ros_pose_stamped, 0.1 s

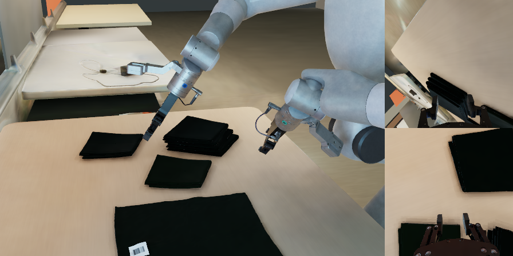R 553 -123 94, 53 -10 -84, -28 -96 -5, 35. L 251 -27 88, 3 -73 -68, 53 59 -61, 50. Camera 635 941 545, -17 -91 -38, -98 19 0
right_pose: {position: {x: 0.5534, y: -0.1229, z: 0.0941}, orientation: {x: 0.949, y: -0.141, z: 0.282, w: 0.013}}
right_gripper: {position: 0.0349}
left_pose: {position: {x: 0.2514, y: -0.0271, z: 0.0877}, orientation: {x: 0.245, y: 0.883, z: -0.380, w: 0.125}}
left_gripper: {position: 0.0497}

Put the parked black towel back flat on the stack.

right_pose: {position: {x: 0.5247, y: -0.1095, z: 0.0921}, orientation: {x: 0.950, y: -0.152, z: 0.272, w: 0.008}}
right_gripper: {position: 0.0354}
left_pose: {position: {x: 0.2516, y: -0.0271, z: 0.0878}, orientation: {x: 0.245, y: 0.883, z: -0.380, w: 0.125}}
left_gripper: {position: 0.0499}
